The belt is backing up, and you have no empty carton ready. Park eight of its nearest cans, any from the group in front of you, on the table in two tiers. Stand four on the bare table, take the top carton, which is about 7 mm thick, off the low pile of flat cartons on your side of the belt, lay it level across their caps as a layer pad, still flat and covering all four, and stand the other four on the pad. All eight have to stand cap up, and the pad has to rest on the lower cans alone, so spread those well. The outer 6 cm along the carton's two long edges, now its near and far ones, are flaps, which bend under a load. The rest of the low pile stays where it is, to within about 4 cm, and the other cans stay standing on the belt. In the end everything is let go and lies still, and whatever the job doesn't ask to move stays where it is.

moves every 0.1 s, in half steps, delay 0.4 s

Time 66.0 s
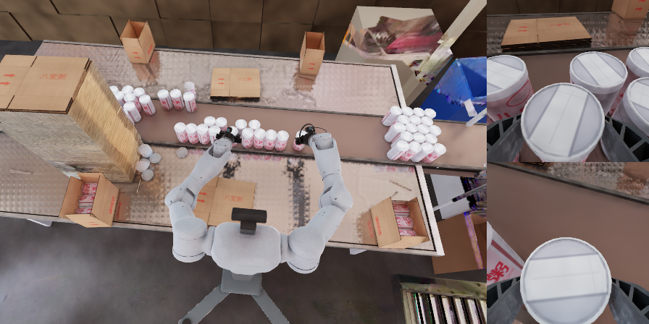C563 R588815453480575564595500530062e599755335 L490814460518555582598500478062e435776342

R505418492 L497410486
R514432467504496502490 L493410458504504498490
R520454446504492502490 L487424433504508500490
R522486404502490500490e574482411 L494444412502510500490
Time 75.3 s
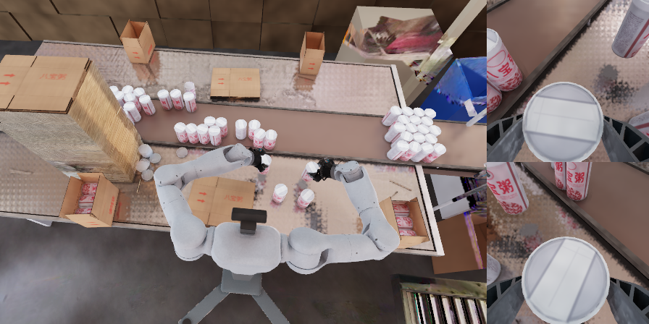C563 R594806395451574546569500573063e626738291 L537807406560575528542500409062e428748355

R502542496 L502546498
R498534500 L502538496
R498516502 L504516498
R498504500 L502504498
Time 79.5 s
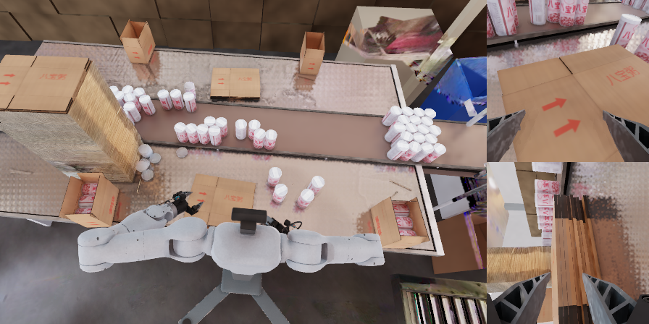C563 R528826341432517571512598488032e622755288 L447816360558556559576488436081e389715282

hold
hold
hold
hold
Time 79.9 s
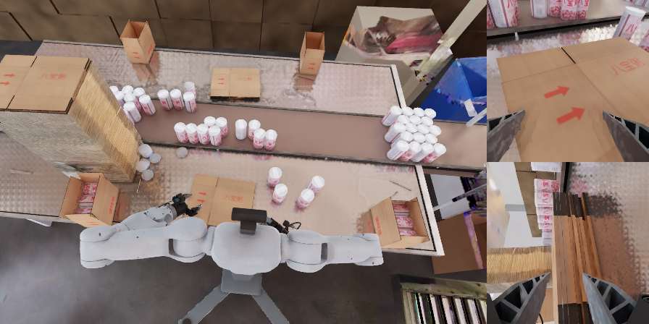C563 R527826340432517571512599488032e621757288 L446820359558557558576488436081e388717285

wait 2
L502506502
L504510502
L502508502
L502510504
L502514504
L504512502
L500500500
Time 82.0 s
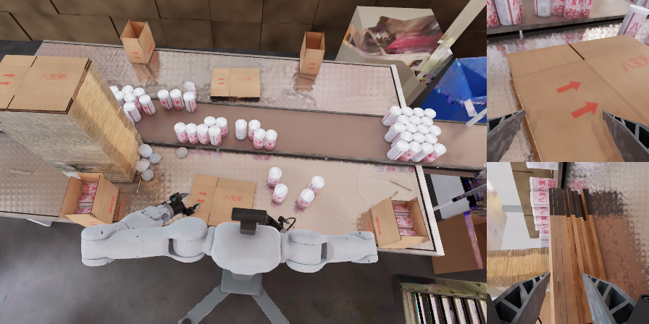C563 R521827347432518571512598486032e619761291 L441823362559556558576488436081e387719287

R498498502 L559500486
R498498502 L555498486
R498496502 L547498489
R498496502 L528498492
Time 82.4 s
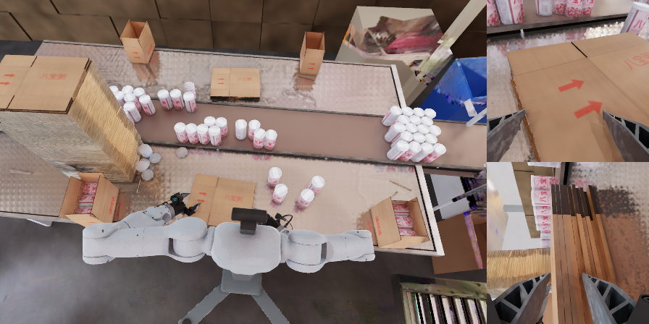C563 R518827350432518571512598487032e618763293 L442824362558556559576489436081e387720288

L514498495
hold
hold
R498492500504500502468 L498486500
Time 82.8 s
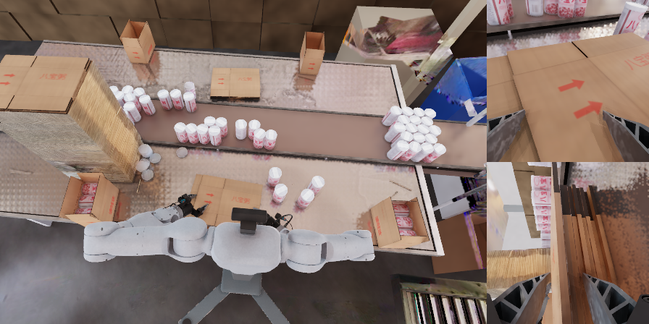C563 R518827350432518571512598487032e618763293 L453824360558556559576489436081e387722290

R498488500506500506468 L492472501
R500488500507500508482 L491442511
R502496496504500506494 L491420521
R502488496504500506494 L496398534
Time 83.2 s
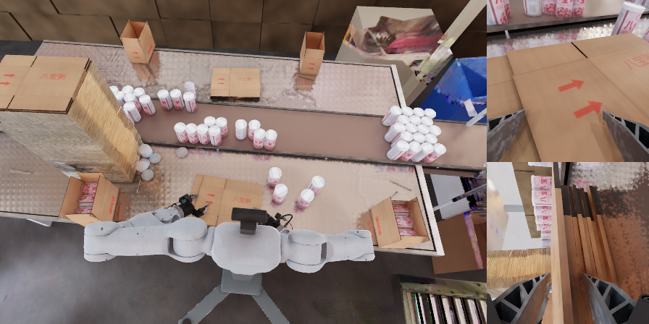C563 R518826350432517571512599488025e617763293 L453824360559556559576488436081e387721289

R502484496506500506494 L499388540
R502464498504500506495 L508400554
R502446498504500504495 L514418565
R502426498506500504495 L523444569
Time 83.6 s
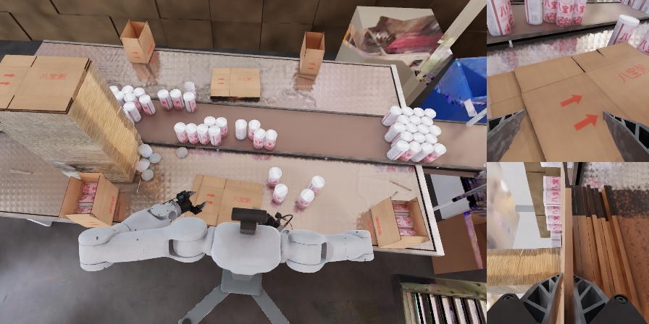C563 R518823351431510572507599493006e617764293 L452815361559557558576487436081e388716283

R502422500506500506495 L527464568
R502438502504500504495 L520482553
R502458502 L515488539
R504480500 L507494520
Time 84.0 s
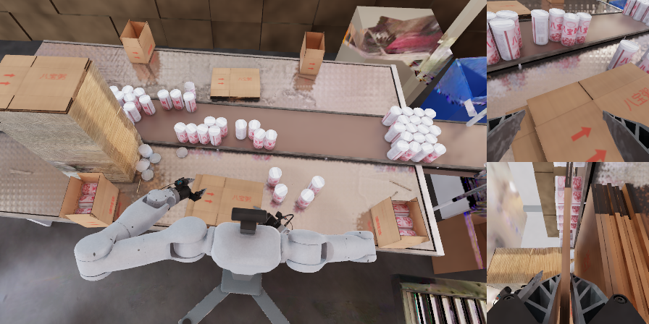C563 R518814350431504572503600497005e619761292 L453795372558557558576487437081e390713277

R502492500 L501496510
L498498504
hold
hold
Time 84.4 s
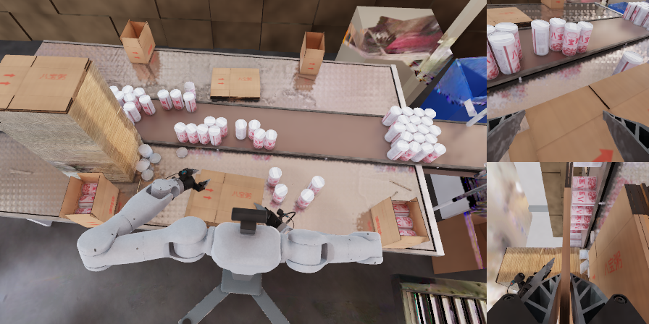C563 R518803350431501572501600499005e621755290 L457792381559556558576488436081e388718283

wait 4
R520500505500500502495
R541500509
R569504515
R585504518500504498495
R612506524502506496495
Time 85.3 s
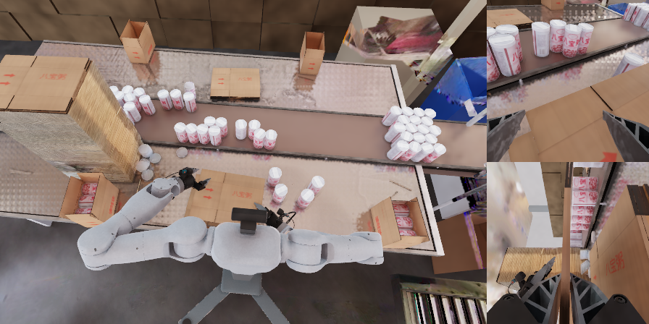C563 R518802350430500572500600499005e622754289 L457792382559556559576488436081e388718283

R628506527
R641508533500504496495
R641506533500506496495
R640504531502506496495
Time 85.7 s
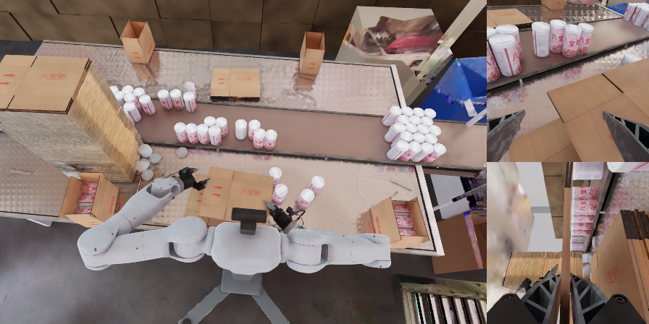C563 R532802353431499572498600500005e624746286 L457792382559556559576488436081e388718283

R638504529
R638504531500506496495
R636502531500506498495
R630502529
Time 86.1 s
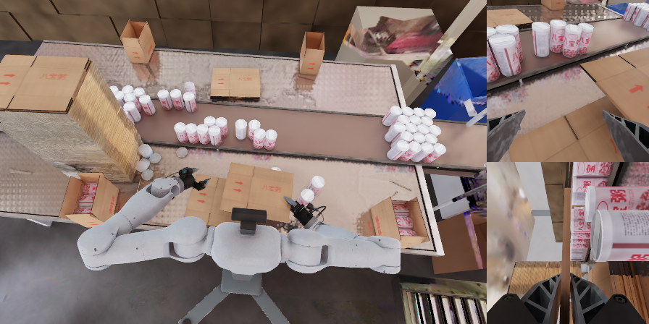C563 R558802358432499573499600500005e626737281 L457792382559556559576488436081e388718283

R622504528500504496495
R596508524
R577512519
R545530511
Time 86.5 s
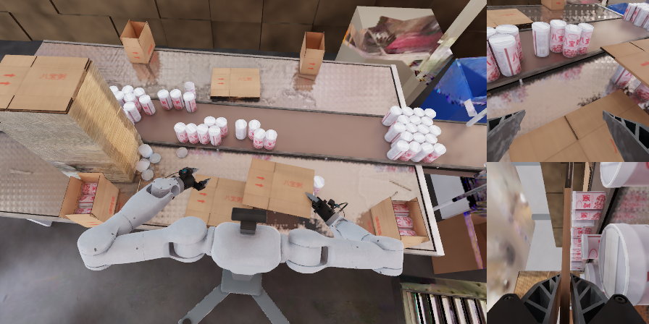C563 R585803364434499575499600500005e626734280 L457792382559556559576488436081e388718283

R520542507
R502546500
R500540498
R500524498
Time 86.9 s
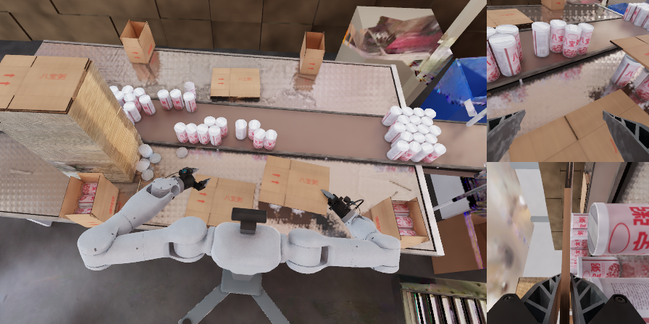C563 R603804368435500576500600500005e626738283 L457792382559556559576488436081e388718283

R500512498
R502508496500502500525
R502506496500502500525
R502506496498500500517
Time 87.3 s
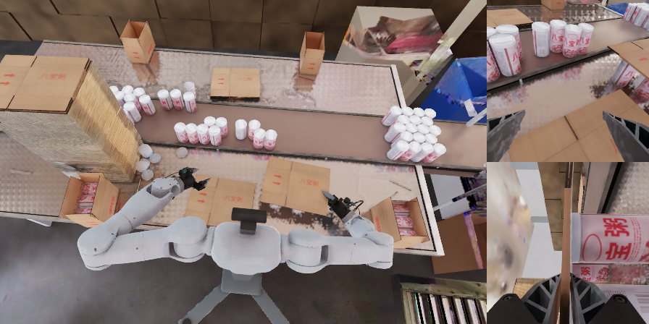C563 R605811369435500576500600500005e625744287 L457792382559556559576488436081e388718283

R502504498
R500504498
hold
hold
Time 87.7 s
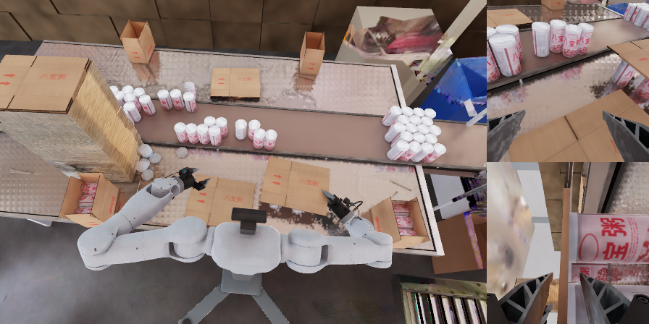C563 R604811369435500576500600501028e625745287 L457792382559556559576488436081e388718283

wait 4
R520500499500504500500 L509504519500498502500
R538500497500508500500 L521508539500496502500
R558500498500512500500 L539508566500494502500
R568498497500512500500 L548510585500492504500
R553482506500508500500 L565510606502492504500
R531466518 L572514619502490504500
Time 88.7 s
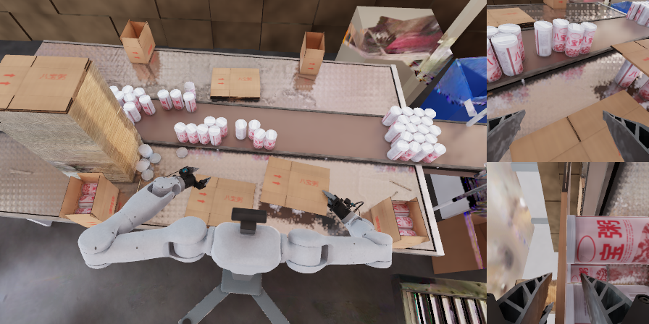C563 R606812368436500577500600500028e625745287 L457792384557557559577489437081e388719285

R514440533502502498500 L577514625502490504500
R503422542504500494500 L577514625502490504500
R471420542509492483540 L577514625502488504500
R443426540510486473540 L575516625500488504500
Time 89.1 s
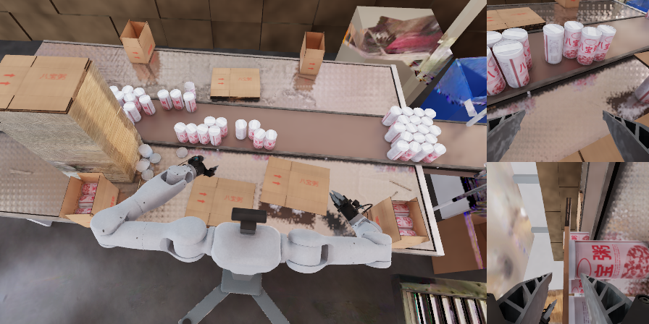C563 R617810369442500581500600499028e625745286 L467796404549559564582492444081e388732305

R409428542514480463539 L574516621500488504500
R389426546517478453520 L570514622502488504500e606546591
R382434556519474449508 L561514598500492504500e597534570
R384444566520472446500 L549514579498492502500
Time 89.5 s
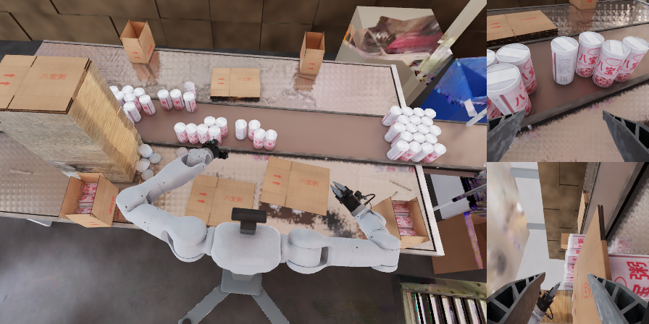C563 R614799376439505579509600500052e626737283 L480800430541560569588496452081e400745330

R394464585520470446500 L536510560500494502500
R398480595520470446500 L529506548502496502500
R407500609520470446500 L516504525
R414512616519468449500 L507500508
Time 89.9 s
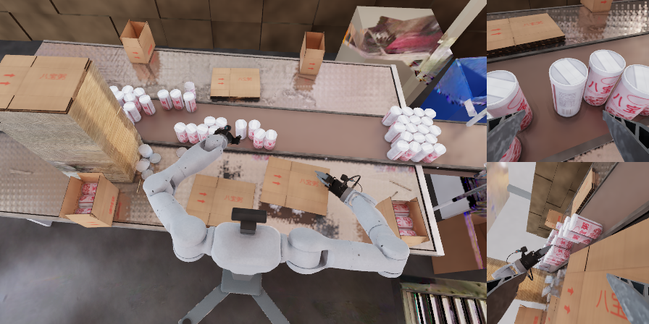C563 R592790386431523569543590513081e626731280 L492803452533561572591499459081e419753348

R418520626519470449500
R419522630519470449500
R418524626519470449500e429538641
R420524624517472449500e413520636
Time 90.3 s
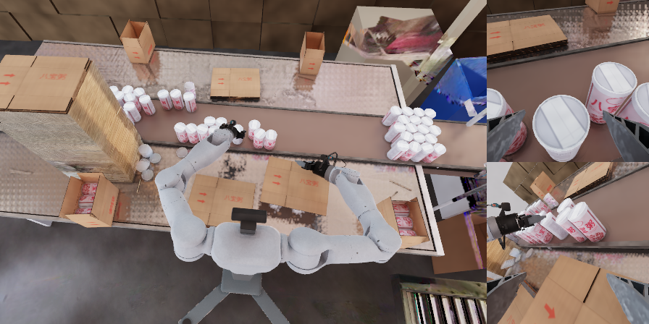C563 R574791404432545558570562534081e625738293 L497804460530561573592500461081e428753353

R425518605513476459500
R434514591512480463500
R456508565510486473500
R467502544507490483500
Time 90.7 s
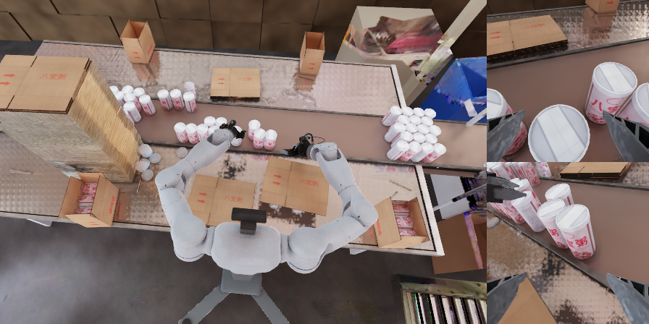C563 R562800429444565551579525555081e614747319 L497804460530561573592500461081e428753353

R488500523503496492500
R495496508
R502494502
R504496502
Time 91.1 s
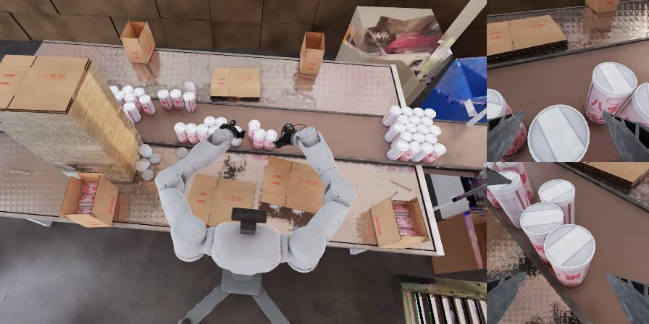C563 R551804443453573549575504566081e600746337 L497804460530561573592500461081e428753353

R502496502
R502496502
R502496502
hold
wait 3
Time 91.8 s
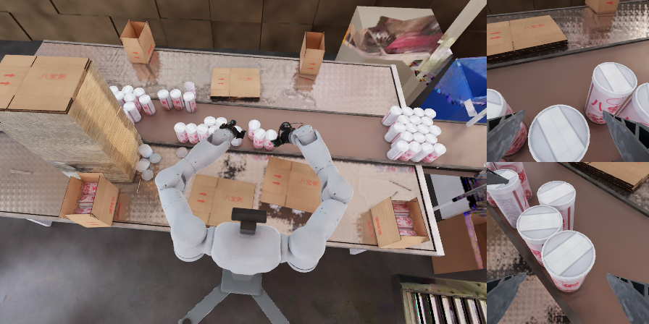C563 R550804446455574550574500567081e597746339 L497804460530561573592500461081e428753353

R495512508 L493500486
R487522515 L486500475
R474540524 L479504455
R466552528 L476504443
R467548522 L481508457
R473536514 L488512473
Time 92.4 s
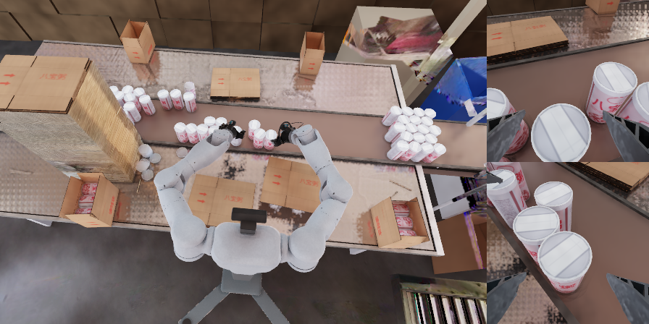C563 R550804448455574550574500567081e596746340 L496803459530561573592501461081e426753352

R484520505 L502524502
R494510500 L512534523
R498506498 L521542537
R498504498 L523542543
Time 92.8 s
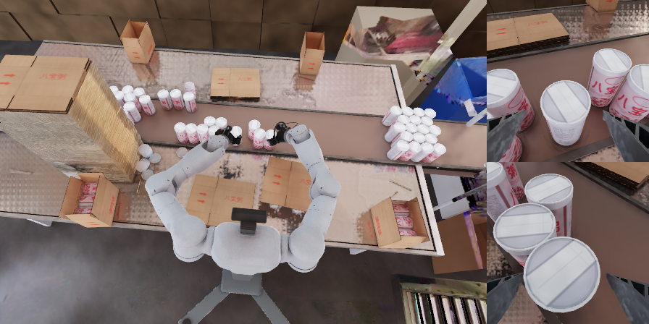C563 R545812453455574550574500567081e587748345 L491804451530561573592501461081e419754348

R498504498 L518532535
R498504498 L514524525
R498504498500500500460 L507512514500498500460
R498502498500500500460 L504502504498500500460
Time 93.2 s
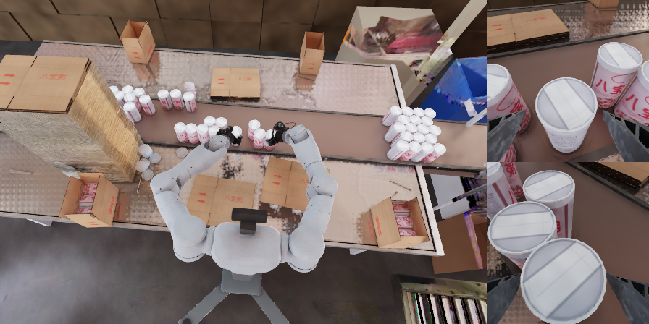C563 R544813453455574550574500567081e584749346 L493809455530561573592500461081e423756349

R498500498500498500460 L502500500498500500460
R500500500498500500460 L502500500500500500460
R502482500498500500460 L504484498500500500460
R502466498500500500460 L504468498500500500460
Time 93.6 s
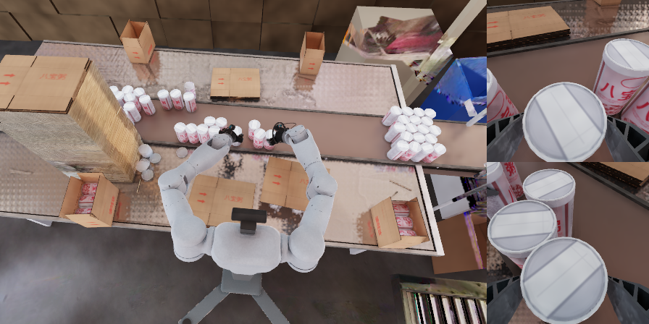C563 R544814453455574550574500567065e584749346 L495814461530561573592500462065e430757352

R506428494 L510432495
R507398489 L513402491
R520382469 L530390472
R533382448 L541392453504504498490
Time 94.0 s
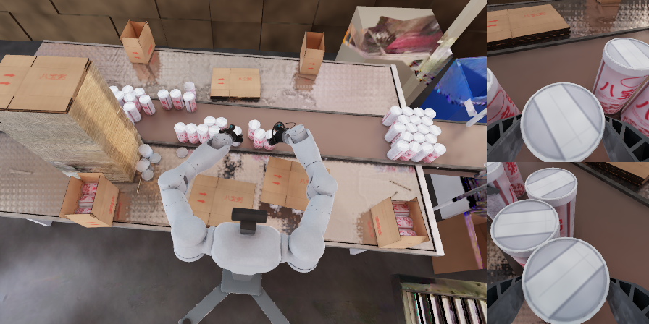C563 R544813452456575549574500567063e586748346 L495814460530562572592501462062e429756352

R547390425 L558396432504510498490
R554392416504498500490 L561396424504510498490e488494495
R559416400 L570416409502510498490e496502496
R563436391504498502490 L577436399502512496490
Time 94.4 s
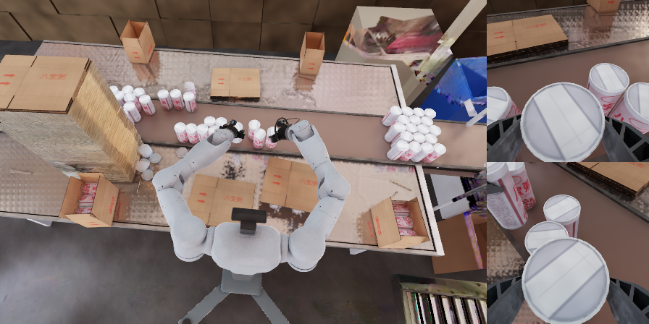C563 R546797446455576548574501567063e596743340 L498798455529563572593501462062e426752352

R570466381504496502490 L581466390502516498490
R572486377 L583482388502516498490
R572494375500498500490 L584494384500516498490
R570496375 L584496382500518500490
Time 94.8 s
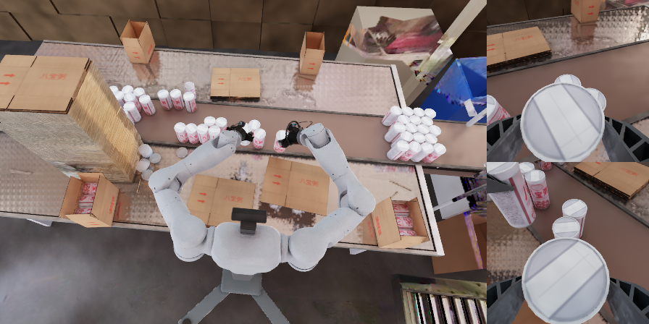C563 R555780427454575547573501569063e613737324 L510781439533562571590501457062e423751351

R572496377502500498490 L584496384500518500490
R572498373502498498490 L584498384500516498490
R568498379 L584498382500516498490
R567498387500500500490 L584498380500518498490
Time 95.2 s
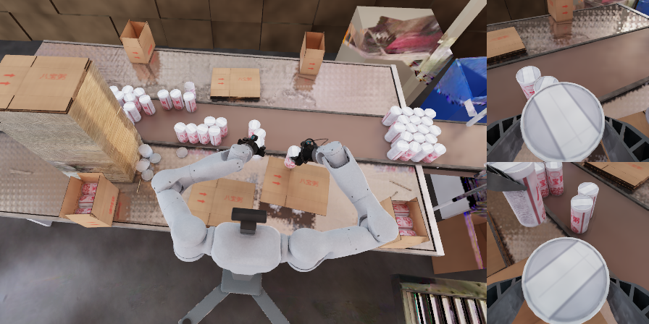C563 R567777402452575546570501571063e624733299 L525778417540562568586501449062e426754352

R552506410 L580496386502518498490
R545514431 L573498395500516498490
R523530458 L557506418500512498490e551492515
R511544481 L546514435500510498490e537486514
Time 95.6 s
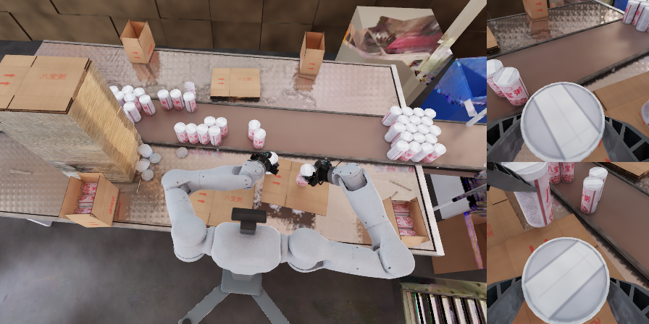C563 R578777380451574546568500573063e626727274 L539778397545562564581501442062e434757354

R502542494 L524528466502506500490
R500534498 L511540485
R500516502 L502542494
L500534498e494498500
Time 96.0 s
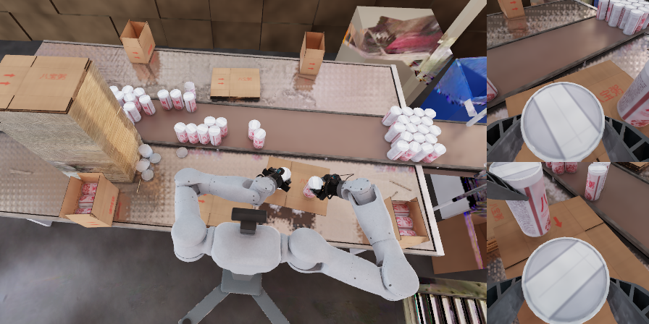C563 R586782365451574546568500573063e622722259 L554780376552562559575500434062e446759356

R500496504502498500520 L500516500e496488506
R500496502502498500520
R502498502500500500517 L500498502502500500521
L500498500500500500521
